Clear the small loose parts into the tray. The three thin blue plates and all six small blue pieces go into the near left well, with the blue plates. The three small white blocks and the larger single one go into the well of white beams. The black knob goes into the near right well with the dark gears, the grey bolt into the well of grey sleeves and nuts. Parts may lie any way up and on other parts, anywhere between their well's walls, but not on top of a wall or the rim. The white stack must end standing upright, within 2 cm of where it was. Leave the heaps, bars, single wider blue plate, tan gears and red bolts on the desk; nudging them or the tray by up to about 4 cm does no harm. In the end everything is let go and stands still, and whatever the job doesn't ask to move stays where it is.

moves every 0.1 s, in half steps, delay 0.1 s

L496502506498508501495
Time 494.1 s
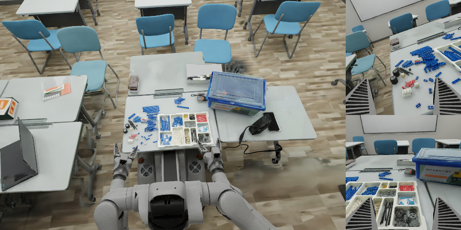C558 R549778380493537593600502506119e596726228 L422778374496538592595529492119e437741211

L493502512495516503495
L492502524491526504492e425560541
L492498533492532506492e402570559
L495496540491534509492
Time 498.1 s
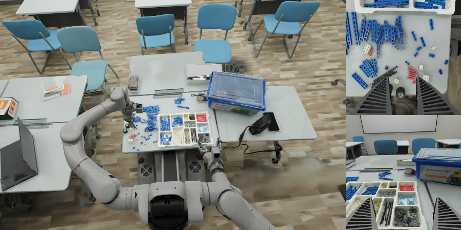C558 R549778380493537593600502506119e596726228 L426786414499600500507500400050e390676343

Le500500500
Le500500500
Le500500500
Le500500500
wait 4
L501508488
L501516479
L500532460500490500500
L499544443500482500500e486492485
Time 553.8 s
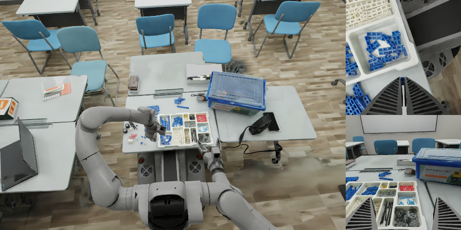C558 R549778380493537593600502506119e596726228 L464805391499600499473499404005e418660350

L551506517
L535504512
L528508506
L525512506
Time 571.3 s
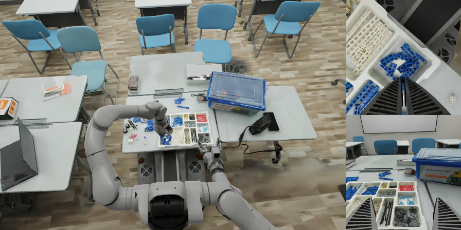C558 R549778380493537593600502506119e596726228 L476807400499600500429499430005e426668356

L520506495
L516502497
L511504499
L507508501
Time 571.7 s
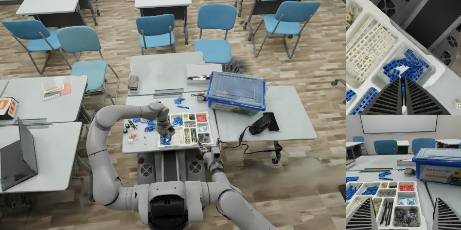C558 R549778380493537593600502506119e596726228 L479808399499600500428499431005e428669356

L506510499
L504510498500500500500
L502510499
L501508502
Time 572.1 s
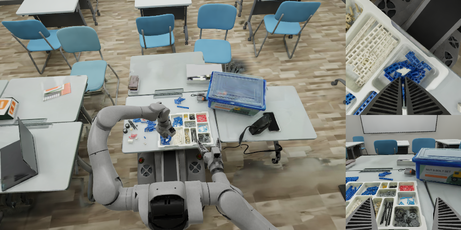C558 R549778380493537593600502506119e596726228 L481810399500600499428499431005e429670357

L499504503
hold
hold
hold
L499500503500500500514
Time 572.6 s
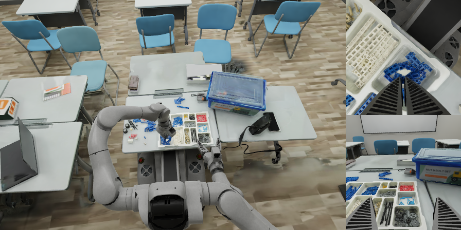C558 R549778380493537593600502506119e596726228 L481810399500600499428499431005e429671357

L498500501500500500511
L500500500500500500506
hold
hold
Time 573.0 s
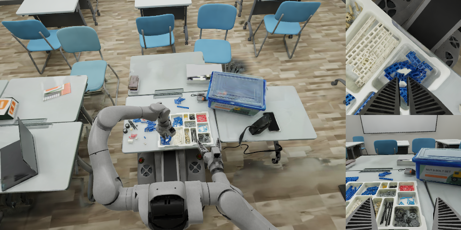C558 R549778380493537593600502506119e596726228 L481810399500600500428499431015e429670357

hold
L496486500
L491474500
L463472502500506500500
L439478503500508500500
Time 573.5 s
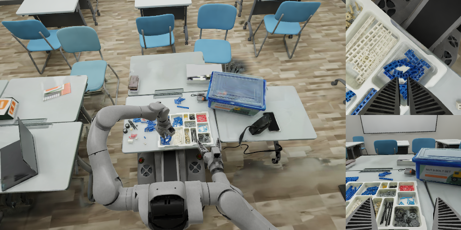C558 R549778380493537593600502506119e596726228 L479808399499600500427499432015e427669356

L448486503
L450490502500506500500
L436498502500508500500
L428498504499508498500
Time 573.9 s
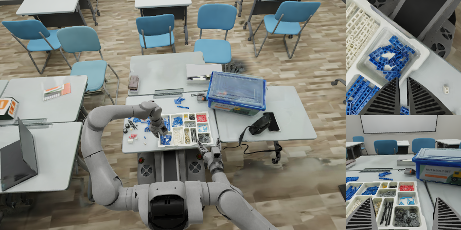C558 R549778380493537593600502506119e596726228 L467806400499600500424499435015e420667354

L431502505499508498500
L436504505499508498500
L446504504500506500500
L465502506
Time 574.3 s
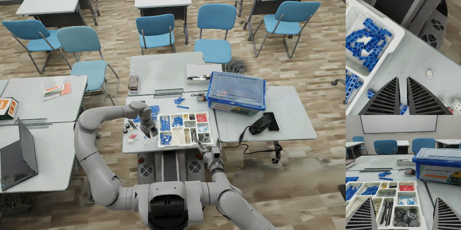C558 R549778380493537593600502506119e596726228 L453808400499600499420498440015e412667352

L473502504501504497500
L473502504
L473500504
L479500503500502500500
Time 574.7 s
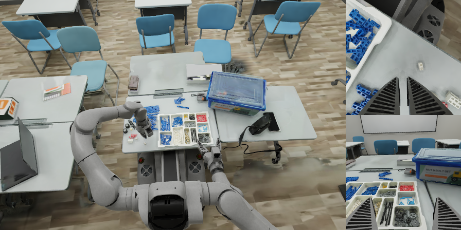C558 R549778380493537593600502506119e596726228 L447809400499600499419499441015e408667351

L483500502
L487500502
L488498503
L488498503
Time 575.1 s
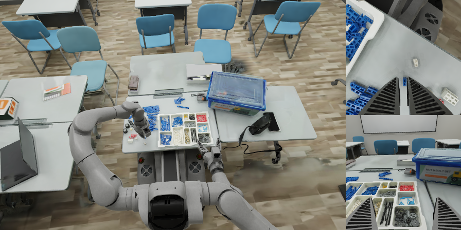C558 R549778380493537593600502506119e596726228 L444810401499600499418499442015e407668350

L488500503
L490500503500502500500
L492500502
L495498503
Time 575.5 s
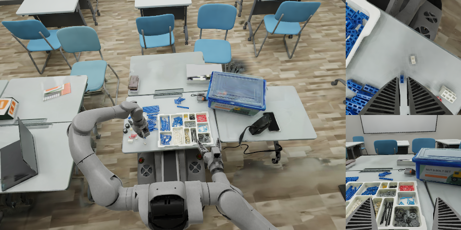C558 R549778380493537593600502506119e596726228 L442810401499600499418499443015e406668350

hold
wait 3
L500508500
L501516502
L501520502
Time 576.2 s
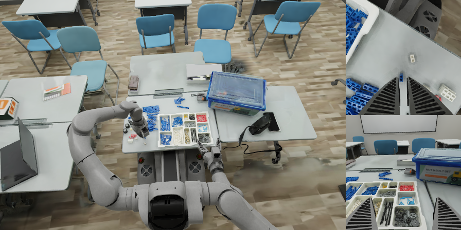C558 R549778380493537593600502506119e596726228 L442810401499600499418499443015e406668350

L500520500
L500518500
L500516500
L500510500
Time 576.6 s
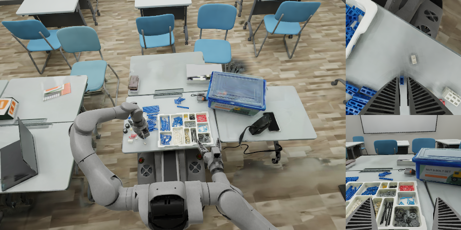C558 R549778380493537593600502506119e596726228 L442814401499600499418499443015e406670351

L500508500
L498506501
L498504501
L498502501500500500495
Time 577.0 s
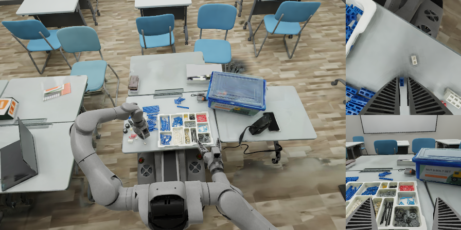C558 R549778380493537593600502506119e596726228 L442815401499600499418499443015e406671352

L500502500500500500495
L500502500500500500495
L502502499500500500495
L502502499500500500495
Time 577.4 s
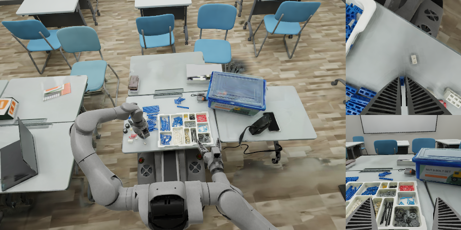C558 R549778380493537593600502506119e596726228 L441815402499600499418499443007e406671352

L500502500500500500495
L500502500500500500495
L500502500500500500495
L502494499500500500509
L502484499
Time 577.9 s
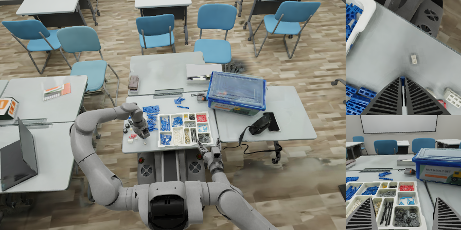C558 R549778380493537593600502506119e596726228 L441815402499600499418499443005e406671351

L504464500500494500500
L508448498500486500500
L537452498502478499500
L561464497502474499500
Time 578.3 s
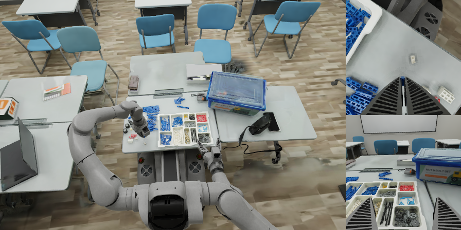C558 R549778380493537593600502506119e596726228 L443808401499600499422499438005e406667350

L555480493500478500500
L556492492501478502500
L566496490500476500500
L567500487498478501500
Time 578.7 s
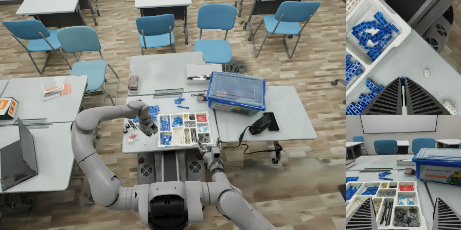C558 R549778380493537593600502506119e596726228 L455804401499600500433500425005e411664351

L563504487498478501500
L561504488500478500500
L553504490500480500500
L535504490498486501500
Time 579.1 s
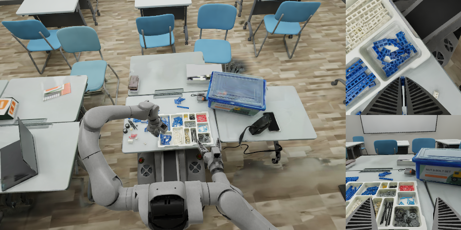C558 R549778380493537593600502506119e596726228 L467804399500600500446500416005e418665353

L525512492498488501500
L524516495500490500500
L522516494500490500500
L517514494498492501500
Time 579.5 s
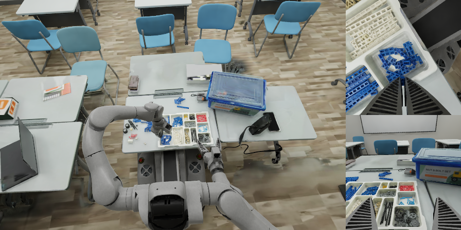C558 R549778380493537593600502506119e596726228 L472806398499600500452500412005e423667355

L514510493498494501500
L513508494e501514506
L507508496500496500500e495514504
L498512496
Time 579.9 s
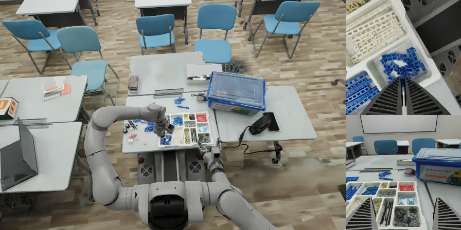C558 R549778380493537593600502506119e596726228 L475808398499600499455499411005e424669356

L501512497
L503510496500498500500
L502508499
L502504499
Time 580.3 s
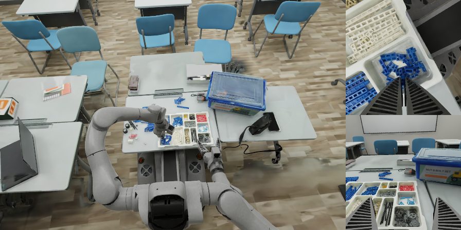C558 R549778380493537593600502506119e596726228 L475810397499600500457499410005e424670357

hold
hold
hold
L502498499500500500514
L502500499499500498511
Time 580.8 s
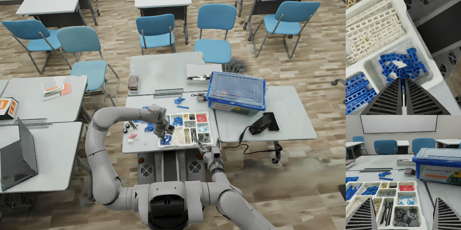C558 R549778380493537593600502506119e596726228 L475810397499600500457499410007e424671357

L500500500499500498506
hold
hold
hold
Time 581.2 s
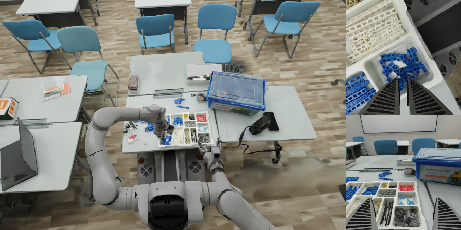C558 R549778380493537593600502506119e596726228 L475810398499600499457499410015e424670357

L501486497
L499474498
L489462496500504500500
L479460493500508500500
L457474490500514500500
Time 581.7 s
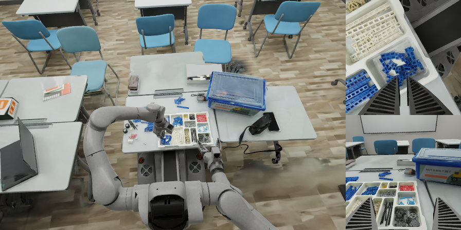C558 R549778380493537593600502506119e596726228 L474806397500600499455499411015e422668355

L438486488500516500500
L429494483500516500500
L429494482500516500500
L438494482500516500500
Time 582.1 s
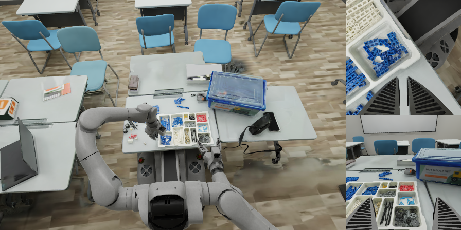C558 R549778380493537593600502506119e596726228 L461804394499600499446499416015e413664351

L441494484500516500500
L444494485500514500500
L452494488501512497500
L467496492501508497500e463500480
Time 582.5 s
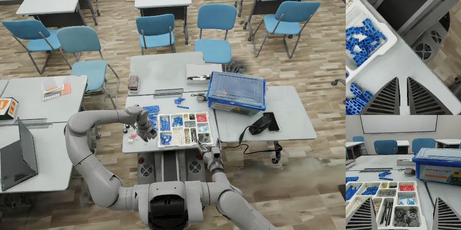C558 R549778380493537593600502506119e596726228 L449804391499600499437498422015e404662346

L479506494500506500500
L483514493500506500500
L485518492500506500500
L488516495500506500500
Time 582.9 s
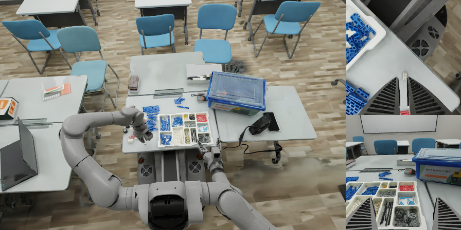C558 R549778380493537593600502506119e596726228 L445805390499600500434499425015e400663344

L491512495
L494508496
L497508499
L499512498
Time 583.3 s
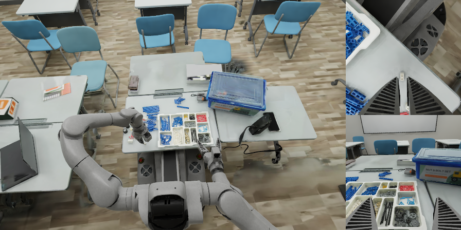C558 R549778380493537593600502506119e596726228 L443807389499600500432499427015e399664344

L497512499500502500500
L497512499
L497510499
L497506499
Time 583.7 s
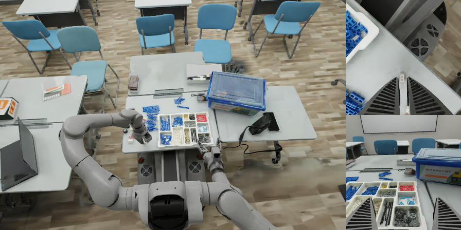C558 R549778380493537593600502506119e596726228 L443809389499600500432499427015e399665345

hold
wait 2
L500506500
L502510499
L502514499
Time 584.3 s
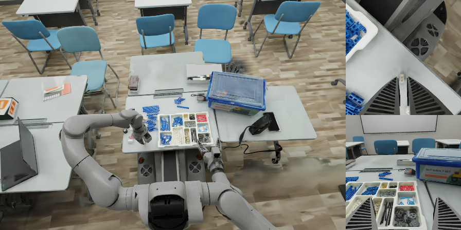C558 R549778380493537593600502506119e596726228 L443810389499600500431499427015e399665345

L500518500
L498516501
L496514500
L496510502
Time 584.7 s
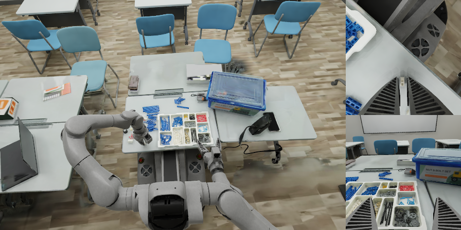C558 R549778380493537593600502506119e596726228 L444813389500600499431499428015e400667346

L496506502
L499504503
hold
L498502501500500500495
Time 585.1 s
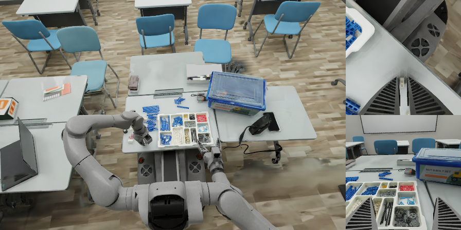C558 R549778380493537593600502506119e596726228 L443814389499600499431499427015e400668347

L499500503500500500495
L498500501500500500495
L500500500500500500495
L500500500500500500495
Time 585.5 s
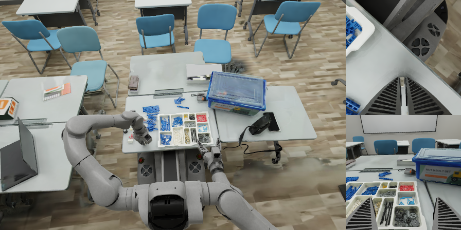C558 R549778380493537593600502506119e596726228 L443814389499600499431499427007e400668347

L500500500500500500495
L500500500500500500495
L500498500500500500495
L500488500500500500509
L500478500
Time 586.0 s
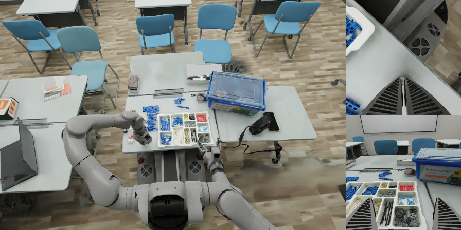C558 R549778380493537593600502506119e596726228 L443814389499600499431499427005e400667347

L512458501500494500500
L525442501500490500500
L547458506500486500500
L565480506500484500500
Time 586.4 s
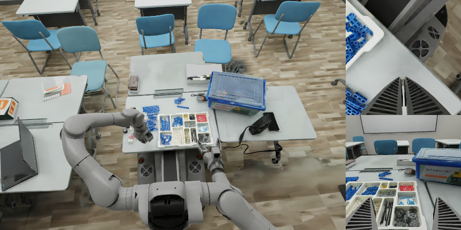C558 R549778380493537593600502506119e596726228 L447806390499600499434499424005e401664346

L571494503499484503500
L542500499499490503500
L542504499500490500500
L561502501500486500500
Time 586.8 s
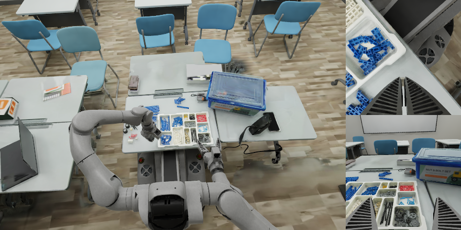C558 R549778380493537593600502506119e596726228 L458805391499600500441499419005e409664349

L573502504498484501500
L547504499498490501500
L547504499500490500500
L563500502500486500500
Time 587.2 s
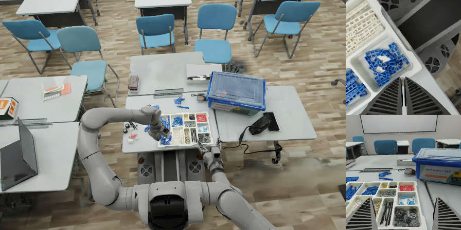C558 R549778380493537593600502506119e596726228 L470805392499600500448499414005e417665353

L572502502498484501500
L547504499498490501500
L548504499498490501500
L560502500498486501500
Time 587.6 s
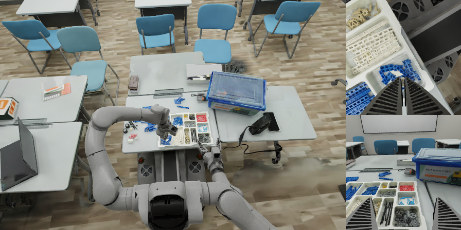C558 R549778380493537593600502506119e596726228 L482804393499600499456499410005e426668356

L563504500500486500500e547526515
L546504498500490500500e534522510
L533508495498492501500
L532506498498492501500
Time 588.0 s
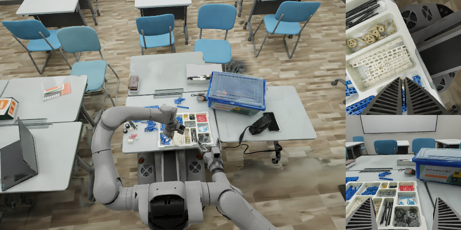C558 R549778380493537593600502506119e596726228 L492805394500600500463500407005e433671358

L530506497498492501500
L524506495498494501500
L521504497
L516502497498496501500
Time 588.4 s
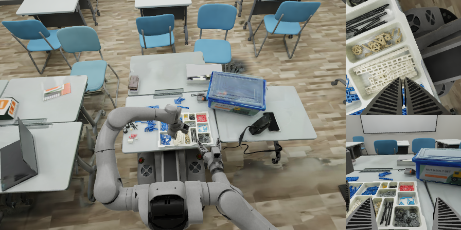C558 R549778380493537593600502506119e596726228 L497806394499600500467499406005e439674358

L511504495
L507508492
L505510493
L505510496499496498500
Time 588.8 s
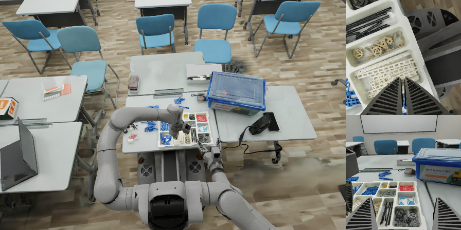C558 R549778380493537593600502506119e596726228 L499807394499600499468499405005e441675358

L505510496
L502506495
L501502493
L502498495
